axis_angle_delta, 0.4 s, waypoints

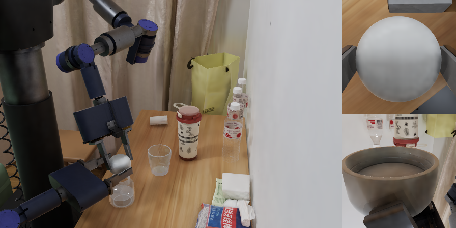R 306 -181 131, 60 80 3, -80 60 0, 90. L 311 -178 143, 33 -26 -91, -61 -79 0, 63. Camera 581 -943 680, -14 89 -44, 99 16 0

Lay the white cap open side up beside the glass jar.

right position: 0.0 0.2 0.8; rotation: 0.83 -0.56 0.01 2.4; gripper: 4.6
left position: 0.0 0.0 -0.2; rotation: 0.00 0.73 -0.68 0.4; gripper: 2.2
